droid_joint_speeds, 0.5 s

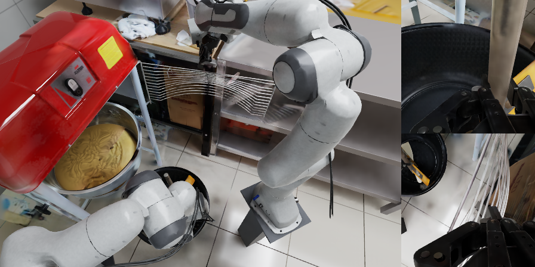R joints 0 0 1 -116 19 119 95, 574 -316 918, 9 30 -95, 97 -25 1, 0. L joints -85 75 10 -106 108 132 -10, 288 -34 350, 83 -14 -54, -11 -99 8, 24. Camera -186 27 1598, 51 -23 -83, -41 -91 0

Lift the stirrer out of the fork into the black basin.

[0.00, 0.00, 0.00, 0.00, 0.00, 0.00, 0.00, 1.00, 0.01, 0.08, -0.01, 0.08, -0.01, 0.00, 0.01, 1.00]
